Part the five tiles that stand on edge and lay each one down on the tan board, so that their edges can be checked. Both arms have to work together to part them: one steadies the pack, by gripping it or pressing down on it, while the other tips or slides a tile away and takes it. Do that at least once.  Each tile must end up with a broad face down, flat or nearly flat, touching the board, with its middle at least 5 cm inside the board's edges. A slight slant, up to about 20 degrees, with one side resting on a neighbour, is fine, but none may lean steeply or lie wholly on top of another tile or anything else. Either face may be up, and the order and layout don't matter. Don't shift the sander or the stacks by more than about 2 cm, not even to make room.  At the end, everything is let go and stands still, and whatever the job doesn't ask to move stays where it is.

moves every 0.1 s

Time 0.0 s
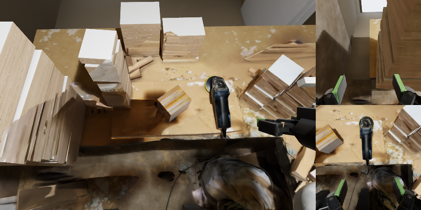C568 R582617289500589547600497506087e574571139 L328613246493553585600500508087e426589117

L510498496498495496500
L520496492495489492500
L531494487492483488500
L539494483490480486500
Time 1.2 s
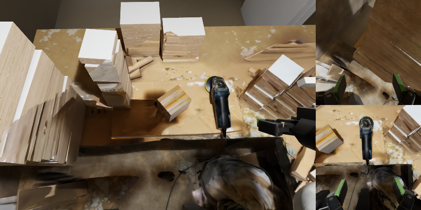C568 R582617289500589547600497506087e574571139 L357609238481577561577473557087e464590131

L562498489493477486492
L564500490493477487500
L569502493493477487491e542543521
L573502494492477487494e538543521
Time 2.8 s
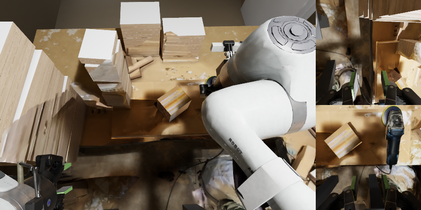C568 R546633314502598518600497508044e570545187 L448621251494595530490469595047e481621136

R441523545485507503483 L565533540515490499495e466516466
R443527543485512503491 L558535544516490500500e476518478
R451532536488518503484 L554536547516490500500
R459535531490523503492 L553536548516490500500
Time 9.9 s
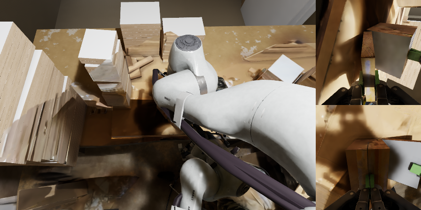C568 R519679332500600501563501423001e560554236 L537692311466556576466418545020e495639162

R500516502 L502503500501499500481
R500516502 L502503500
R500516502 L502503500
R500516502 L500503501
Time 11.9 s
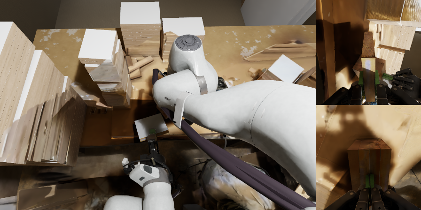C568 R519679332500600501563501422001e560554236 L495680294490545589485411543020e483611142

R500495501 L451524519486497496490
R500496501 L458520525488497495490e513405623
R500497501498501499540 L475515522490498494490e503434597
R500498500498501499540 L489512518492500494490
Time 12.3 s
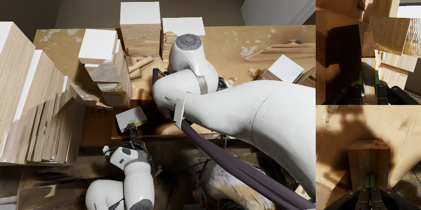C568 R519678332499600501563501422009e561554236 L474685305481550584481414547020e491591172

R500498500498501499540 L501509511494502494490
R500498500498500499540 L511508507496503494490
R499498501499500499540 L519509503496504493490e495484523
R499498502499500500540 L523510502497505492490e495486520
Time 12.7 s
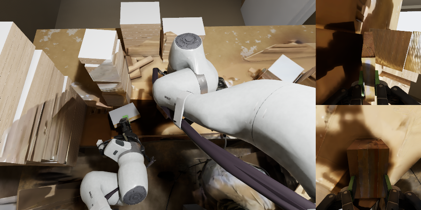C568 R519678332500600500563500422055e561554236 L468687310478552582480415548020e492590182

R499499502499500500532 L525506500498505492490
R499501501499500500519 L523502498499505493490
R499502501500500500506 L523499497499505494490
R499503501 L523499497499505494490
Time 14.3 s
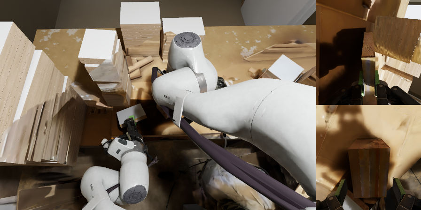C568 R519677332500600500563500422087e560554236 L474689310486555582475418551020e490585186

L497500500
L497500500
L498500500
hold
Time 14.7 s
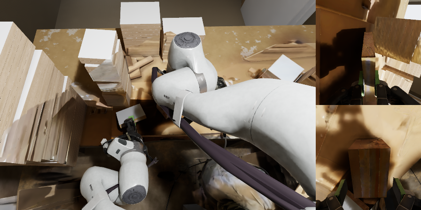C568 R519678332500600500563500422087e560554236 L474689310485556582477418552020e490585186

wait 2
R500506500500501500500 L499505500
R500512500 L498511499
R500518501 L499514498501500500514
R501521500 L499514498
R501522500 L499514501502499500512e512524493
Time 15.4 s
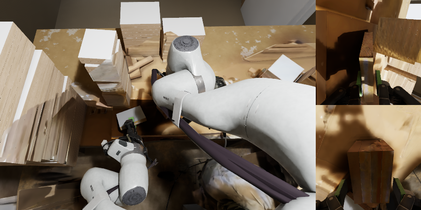C568 R519682333500600500562500422087e560556239 L474692309486556581478418553030e491587187

R501522500 L499517501502499499505e513527493
R501521500 L500518502502499499504
R501520500 L500518502
R502514499 L503514498
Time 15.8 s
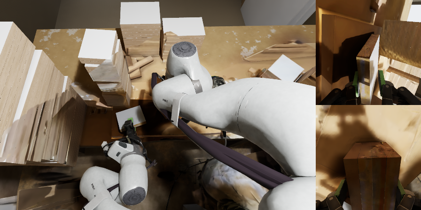C568 R519688333500600500562500422087e559558242 L473696308485556581478418553037e493591186

R502507499 L508510494
R502502499500501500460 L514506483
R502499499500501500460 L519503472502499498500
R501497499500501500460 L518497467502498498500
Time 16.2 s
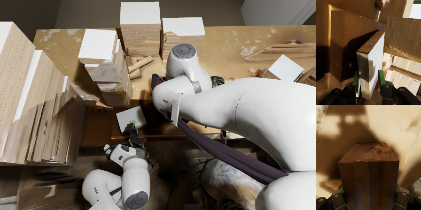C568 R519690334500600500562500422076e559558244 L475697305485556581479418553037e494593182

R501497498500500500460 L515492466502498498500
R501486498500500500460 L509489478
R501475498500500500460 L504489489503499500500
R507467501500506500490 L502491499
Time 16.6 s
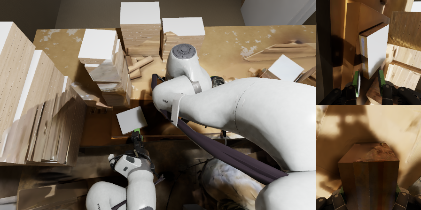C568 R519690334500600500562500421077e559558243 L481695296487556582479418553037e491593167

R513459504500511500490 L503493503
R521461508500518500490 L506493504501498500500
R527467510500523500490 L512493503e498510483
R529474510499526501490 L523491506501501501500
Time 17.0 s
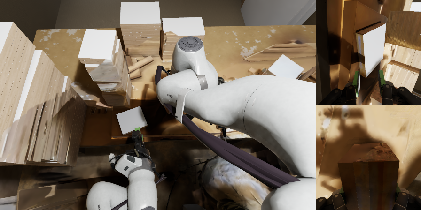C568 R525685337502600501547500412077e560557242 L482693297486556582478418553037e490593165

R528480510499527502490 L532489510501503502500
R527483510499527503490 L539487515501505502500
R525483511499527503490 L542486518501505502500
R525484512499528503490 L543486521501506503500
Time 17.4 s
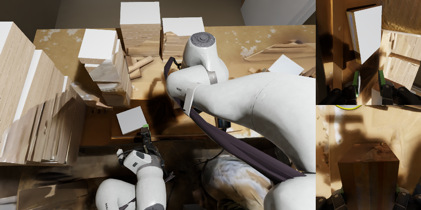C568 R533684341503600501525501403077e561557242 L491690299490556582481418553037e490593164

R524484513498528503490 L544487523501506503500
R520492512498524504490 L543487524501506504495
R515500511498519504490 L542489525501506504495
R506504508498512504490 L538491526500505504495
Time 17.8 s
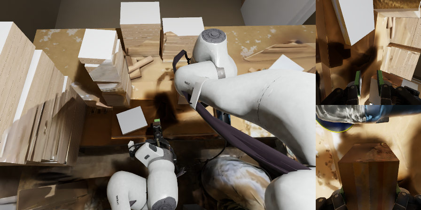C568 R542684344503600501499501400077e562558243 L504685305495555583487417554032e490594165

R500504506499507504490 L535492526500505504500
R495502505500504504490 L530494525500504504500
R494499506500503504490 L526495523500503503500
R494497506501502504490 L521497518500502503500
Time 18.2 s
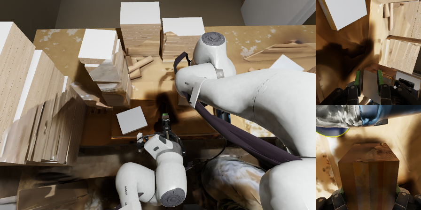C568 R543688344503600499496499400077e562559245 L511683310497556583490417555032e492594168

R494496506501502504490 L516498515500502503500
R494496506501502504490 L511500511
R494497505501502504490 L507501508
R494497505501502504490 L505501507
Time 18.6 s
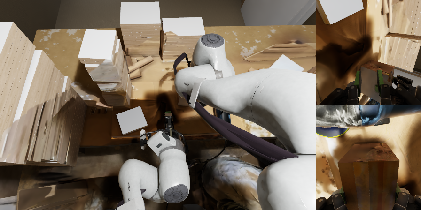C568 R543690344503600499496500400077e562560246 L514682312498556583492417556032e492594170

R494498505501501504490 L505502506
R495498505500501504490 L505502506
R495498505500501504490 L505502506
R494498505500501504490 L504501506
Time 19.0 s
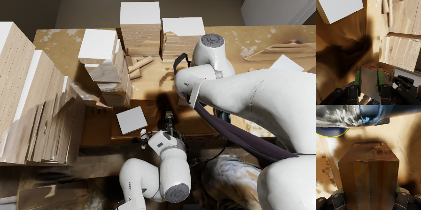C568 R543690344503600499496500400077e562560246 L514682313498556583493417556032e492595170

R494498505500501504490 L503500505
R494498505500501504490 L501500503
R496497504501501503490
R497497503
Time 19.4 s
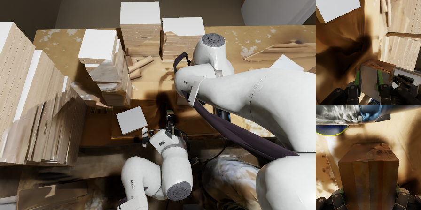C568 R542690345501600500493500400077e562560247 L515682314497555583495417555032e493597170

R499496502
R499496501
R500496500
R500497500
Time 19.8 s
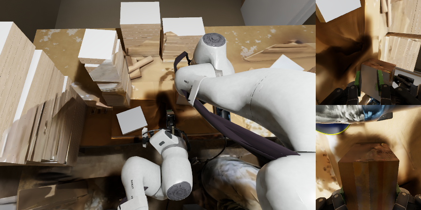C568 R542690345500600500494500400077e562560247 L515682314497555583494417555032e493597170

R500497499
R500498499
R500498499
R500498498
R501498499
R501498499
R501498499
R501498498
R500498498
R500498498
R500498498
R500499498
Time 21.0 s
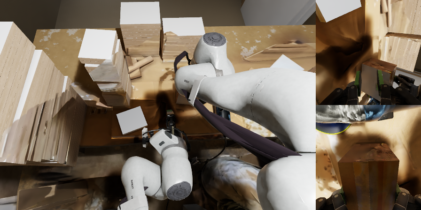C568 R542689346500600500494500400077e562560247 L515682314497555583494417555032e493597170

R500499498
R501500498
R501500497
R501501497
R501502498
R500503500
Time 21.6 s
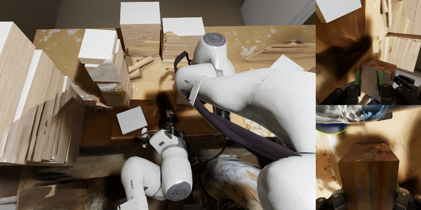C568 R542689345500600500494500400077e562560247 L515682314497555583494417555032e493597170

R500504501
R500505501
R500504501
R500504502
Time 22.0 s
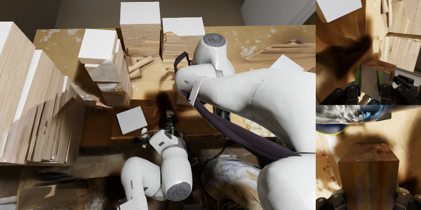C568 R542690345500600500494500400077e562560247 L515682314497556583493417556032e493596170

R500503502500500500514
R500503503500500500511
R500503503500500500511
R500503503500500500507
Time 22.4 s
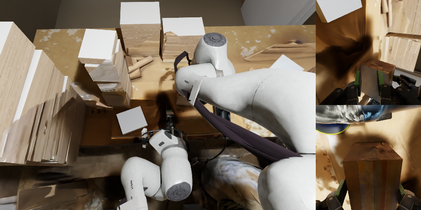C568 R542689345500600500494500400088e562560247 L515682314497556583493417556032e493596170

R500505501
R500507500
R500508500
R500508500
R500507500
R500507501
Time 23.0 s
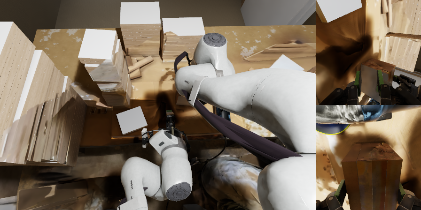C568 R542690345500600500494500400087e562560247 L515682314497556583493417556032e493596170

R500504502
R500498501
R500491501
R500487499
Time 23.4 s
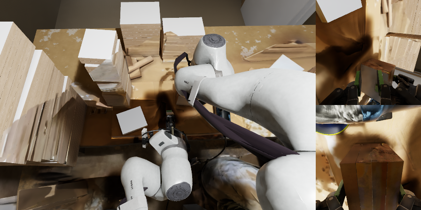C568 R542691345500600500494500400087e562561247 L515682314497556583493417556032e493596170

R500483497
R500479495
R500474494
R501465493
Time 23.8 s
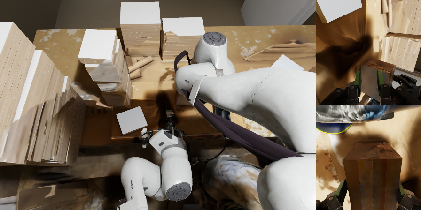C568 R541688346500600501494501400087e562560246 L515682314497556583493417556032e493596170

R501459492
R501446493
R501436494
R501426497500500499500 L506499505
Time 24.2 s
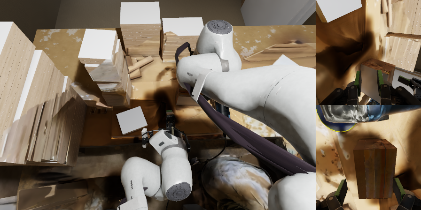C568 R541676347500600501494501400087e563556241 L515682314497556583493417555032e493596170

R501420499501500499500 L512497510500502500500
R501418504504500498500 L522494517500503501500
R502418507506500497500 L531493524500504501500e507505519
R503419512510500495500 L538493530500505502500
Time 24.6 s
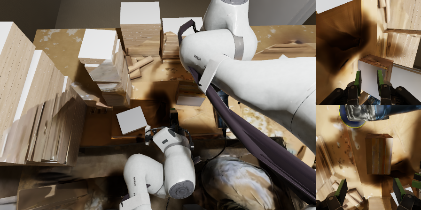C568 R540656350499600505494505400087e565552234 L518681315499555583495417555032e493596171

R505420515512500493500 L540494534499505502500
R506420518513501492500 L540496536499505503500
R506420518514502491500 L540498537499505504500
R507423518514503492500 L538501535499505504500
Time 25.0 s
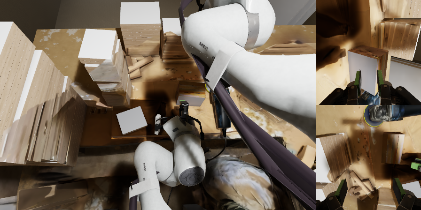C568 R540630359502598522497522402087e565550228 L530677325503556583499417556032e495596179

R507427517513503492500 L536504533500504504500
R507439513511503493500 L532509529500503503500
R508449510509504494500 L529513526500502503500
R507467504505504495500 L524517522500502503500
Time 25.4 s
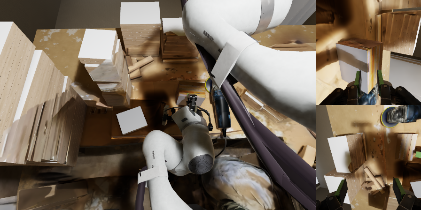C568 R539613365505594534498534406087e565549226 L537676331505556583502417556032e496599185

R508481498502504495500 L520519520
R508490495500504496500 L514518515
R507494494500504496500 L510515511
R507494494500503496500 L507512508
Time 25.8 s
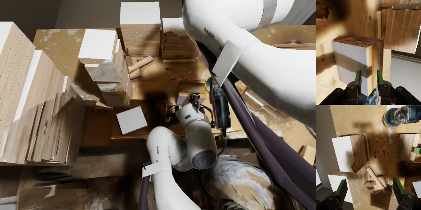C568 R540611365506593535498535406087e565549225 L540678334505556583503417556032e498602188

R507494494500503496500 L506510506
R505494494500503497500 L506510506
R504494495 L505510506
R502496496 L505508506
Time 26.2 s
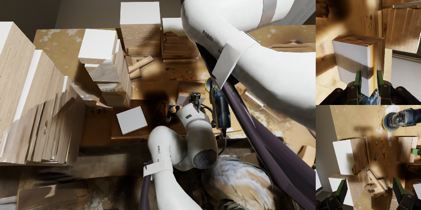C568 R541610364510593535496535407087e565549225 L541679335505556582504417556032e498603188

R501498497 L503506505
L502503503
hold
R500502500
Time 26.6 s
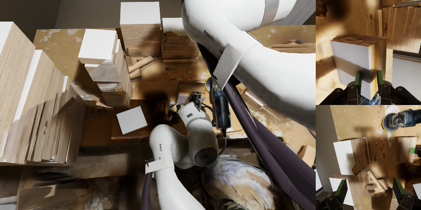C568 R541609364510593535496535407087e565548224 L541681336505556583505417556032e498605189

R500502500 L500499498
R500503500 L499498498
R500502500 L499499498
L499499498
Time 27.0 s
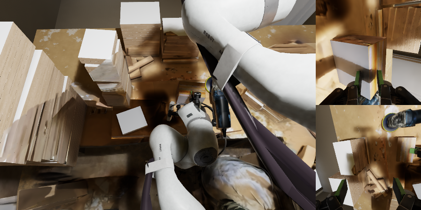C568 R541610364510593535496535406087e565548224 L541681336505556583504417556032e498605189

L499499498
L499499498
L499499498
L500499498
L500499498
L499499498
L499499498
L499499498
L498499499
L498499499
L498499499
L498499499
L497504498
L497508497500501500500
L498511497
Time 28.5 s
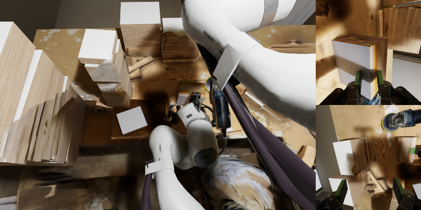C568 R541610364510593535496535407087e565548224 L541681336504556583504417556032e498605189

L499513498
L501512499
L502512500
L501513499
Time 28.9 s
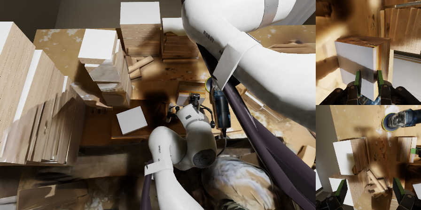C568 R541609364510593535496535407087e565548224 L541683335505556582504417556032e499605189

L501513497
L501513491
L500512485
L499511480
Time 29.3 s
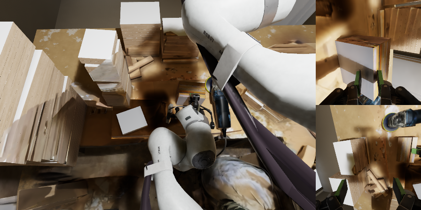C568 R541609364510593535496535407087e565548224 L541682335505556583504417556032e499605188

L499511476
L499510474
L498510475
L498509478
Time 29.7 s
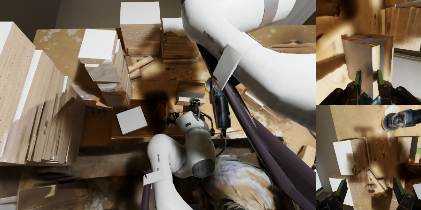C568 R541610364510593535496535407087e565548224 L541683328506555583505417555033e498605183

L498508482
L499505490499499499534
L499502496499499499534
L500503502499499499529
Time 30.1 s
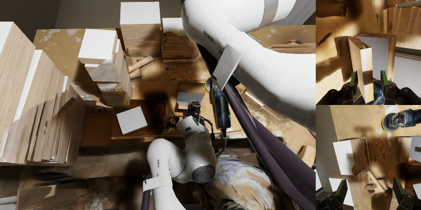C568 R541610364510593535496535407087e565548224 L540683325506556583506417555053e498605180

L500504506499499499516
L500510503499499499489
L501516500499499498485
L501521494500499498473
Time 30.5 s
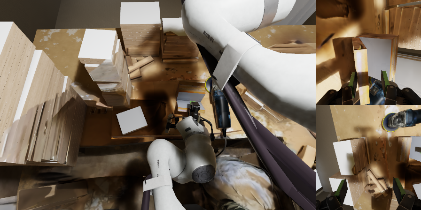C568 R541610364510593535496535407087e565548224 L540685324505557582506418556048e498605180

L500524490500499498486
L500522491501499498477
L500519492502499498489
L500512497503500498466
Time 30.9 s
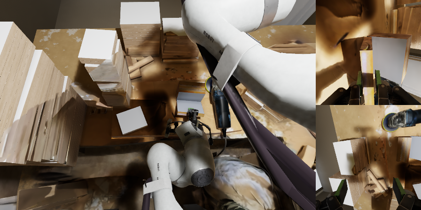C568 R541610364510593535496535407087e565548224 L540691320505559580506419559024e498606179

L501507500504500498475
L501503503504500497477e503515497
L501503503504499498480
L502504503504500499480
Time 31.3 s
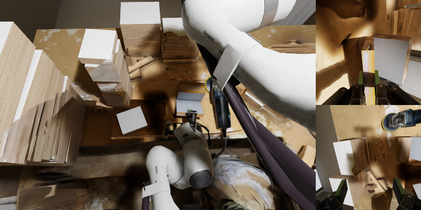C568 R541610364510593535496535407087e565548224 L539692320505558581504419558020e498607178

L504504503504501500480e503513499
L505504504e502510501
L504502504
L503502504
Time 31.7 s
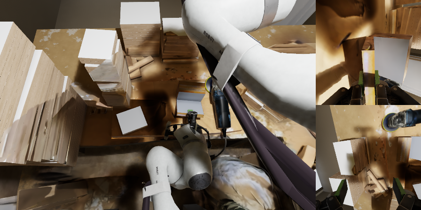C568 R541610364510593535496535407087e565548224 L539692320506556583505417556020e499610177

L502501503
L499496499
L496491494
L490486489499499500490
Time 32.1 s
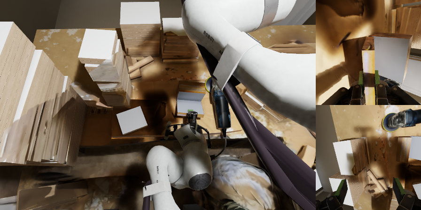C568 R541610364510593535496535407087e565548224 L540692320506555583505417555020e499610176

L483481484499497500490
L466475477499495500490
L450472470498492500490
L433475472497489499490
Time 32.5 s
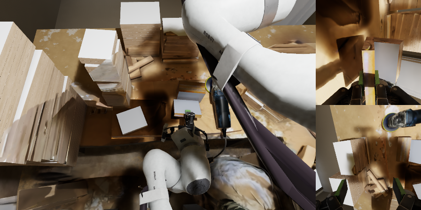C568 R541610364510593535496535407087e565548224 L534687317503553585503415553020e497609171

L421480475496487499490
L421488490495486498490
L425494505495486499490
L437500528495486498490e503482528
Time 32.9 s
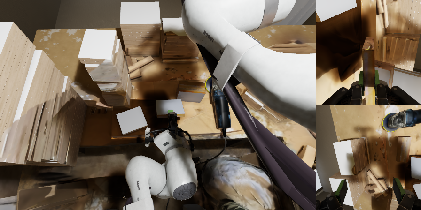C568 R541610364510593535496535407087e565548224 L514682316492552585497415552020e495605167

L447503546495487498490
L460507557495490498490
L472508563496492498490
L486511557496496499490e509503559
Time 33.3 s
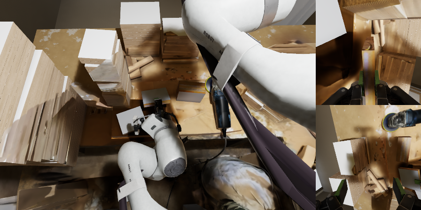C568 R541610364510593535496535407087e565548224 L501683329483553583489415552020e498605178

L495512549496498500490
L500513537497500500490
L501514529
L501515520
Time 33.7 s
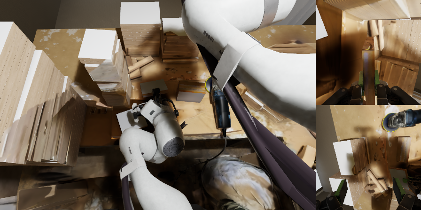C568 R541610364510593535496535407087e565548224 L498686343481555581487417554020e499607192

L501514515
L501509509
L501504505
L501500503
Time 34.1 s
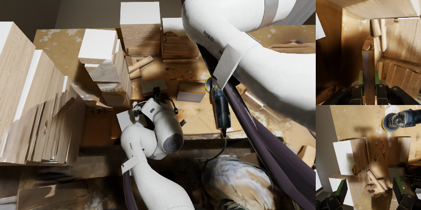C568 R541610364510593535496535407087e565548224 L498690346481556581487417554020e499610196

L501498502
L500497502
L500498501
hold
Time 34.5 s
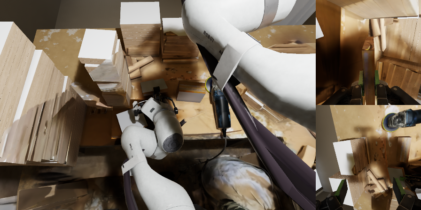C568 R541610364510593535496535407087e565548224 L498689347481555581488417554020e499610196

hold
hold
hold
L501499498
